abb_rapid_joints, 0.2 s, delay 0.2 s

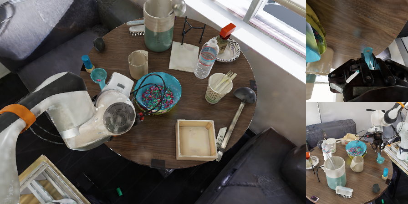R joints 23 -29 -21 -152 40 138 -86, 443 122 82, 27 60 -75, -90 44 3, 21. Camera 274 -234 733, 35 27 -90, 63 -78 1
MoveAbsJ [23.4,-29.3,-20.5,-152.4,39.7,138.3,-86.3], vmax, fine, tool0;
g_MoveTo 21.3;

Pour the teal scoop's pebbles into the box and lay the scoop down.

MoveAbsJ [0.8,-49.4,1.6,-158.3,24.3,136.1,-42.5], vmax, fine, tool0;
g_MoveTo 0.0;
